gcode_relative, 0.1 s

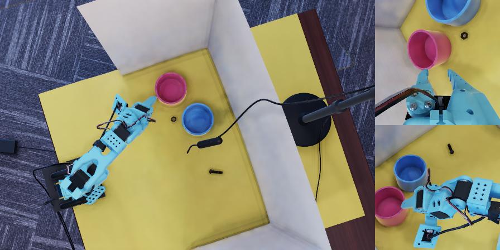R 204 130 87, 47 32 -82, -49 -68 -54, 29. Camera 247 -32 1494, 2 6 -100, 95 -30 0

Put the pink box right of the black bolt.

G91 G1 X2.5 Y3.8 Z0.1 A-1.8 B-1.2 C3.5 S27.5
